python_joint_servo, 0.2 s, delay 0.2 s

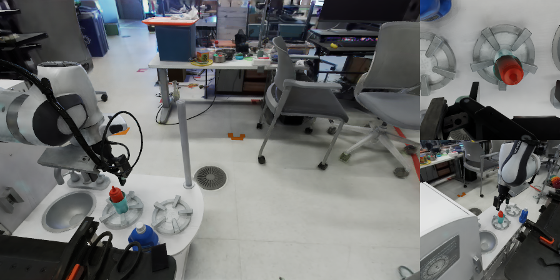R joints 0 51 0 -115 0 166 1, 559 -1 156, 0 0 -100, 1 100 0, 88. Camera 194 -351 622, 79 11 -60, 14 -99 1
arm.servo_j([-0.001, 0.887, -0.003, -2.008, -0.001, 2.906, 0.009])
arm.gripper.move(0.088)

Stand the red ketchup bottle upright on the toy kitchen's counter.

arm.servo_j([0.004, 1.047, -0.003, -1.884, -0.001, 2.942, 0.014])
